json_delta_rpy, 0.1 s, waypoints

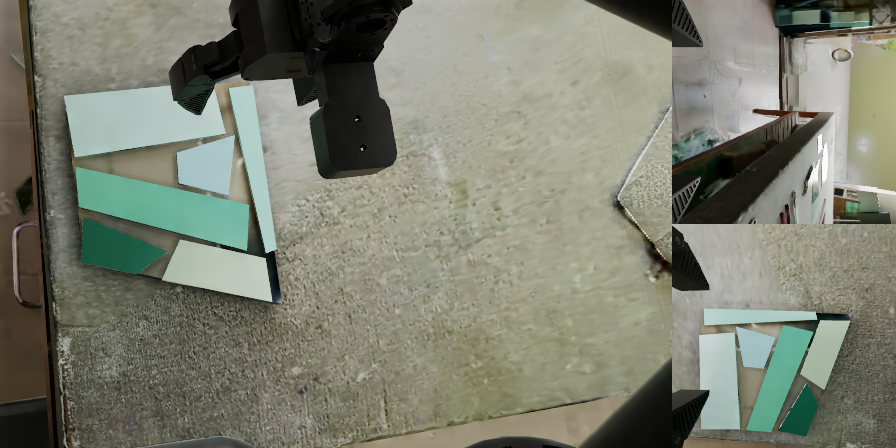R 393 -185 164, 0 0 -100, -7 100 0, 89. L 584 235 75, 94 -14 -30, -15 -99 1, 108. Camera 158 -1 845, 16 -34 -93, -13 -94 33

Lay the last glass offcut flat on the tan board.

{"right": {"position": {"x": 38.1, "y": 34.0, "z": 9.0}, "rotation": {"roll": -0.2, "pitch": 0.3, "yaw": 0.2}, "grip": 1.00}}
